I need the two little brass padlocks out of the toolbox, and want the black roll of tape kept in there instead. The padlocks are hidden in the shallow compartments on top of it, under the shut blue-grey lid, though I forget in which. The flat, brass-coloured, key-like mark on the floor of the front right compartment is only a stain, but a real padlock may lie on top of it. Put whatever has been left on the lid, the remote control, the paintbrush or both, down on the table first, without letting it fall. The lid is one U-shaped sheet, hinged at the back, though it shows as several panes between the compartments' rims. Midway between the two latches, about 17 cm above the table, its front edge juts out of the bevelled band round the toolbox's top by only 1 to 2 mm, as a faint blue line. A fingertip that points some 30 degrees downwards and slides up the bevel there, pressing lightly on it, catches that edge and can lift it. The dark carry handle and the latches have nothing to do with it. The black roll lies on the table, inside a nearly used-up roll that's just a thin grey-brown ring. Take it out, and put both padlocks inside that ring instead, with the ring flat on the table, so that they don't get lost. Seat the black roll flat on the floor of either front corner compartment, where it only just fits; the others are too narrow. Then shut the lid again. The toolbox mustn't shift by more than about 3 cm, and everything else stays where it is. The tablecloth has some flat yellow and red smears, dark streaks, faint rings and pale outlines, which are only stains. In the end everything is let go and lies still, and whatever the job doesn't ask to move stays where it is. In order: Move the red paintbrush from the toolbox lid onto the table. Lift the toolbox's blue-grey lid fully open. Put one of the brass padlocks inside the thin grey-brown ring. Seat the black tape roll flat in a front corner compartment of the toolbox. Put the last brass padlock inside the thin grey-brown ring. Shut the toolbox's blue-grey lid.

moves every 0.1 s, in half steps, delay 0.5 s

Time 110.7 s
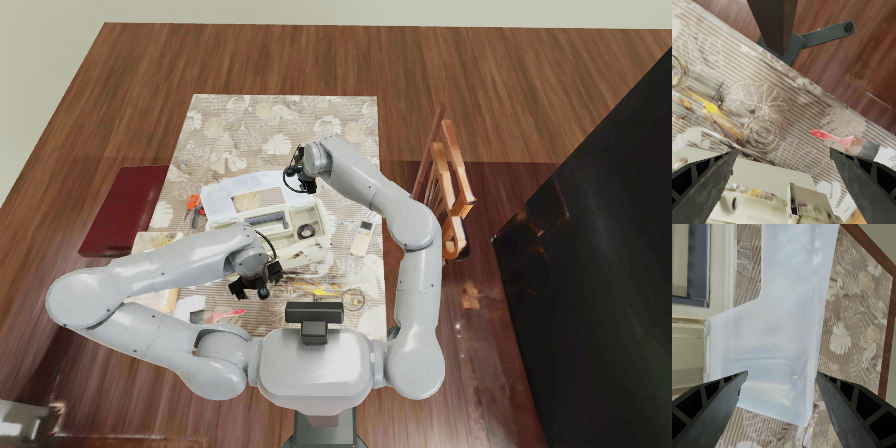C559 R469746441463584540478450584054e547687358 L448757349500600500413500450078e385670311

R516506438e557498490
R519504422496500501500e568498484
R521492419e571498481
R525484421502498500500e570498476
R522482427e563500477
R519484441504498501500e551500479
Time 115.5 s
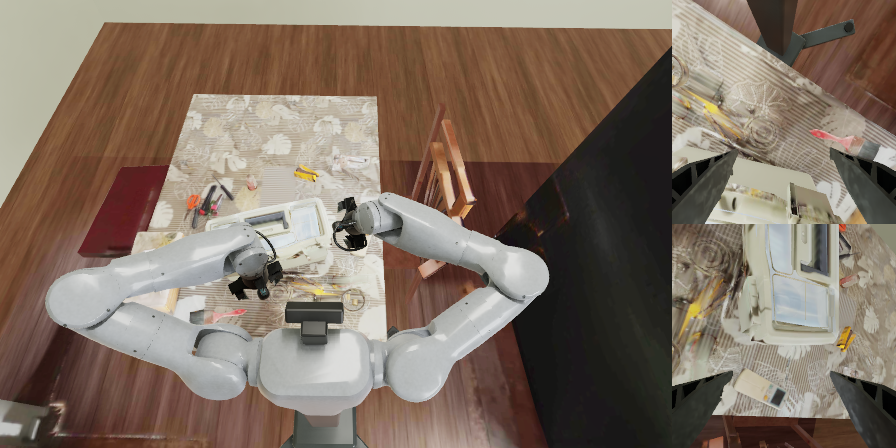C559 R504745395463584540478450584078e595688330 L448757349500600500413500450078e385670311

done
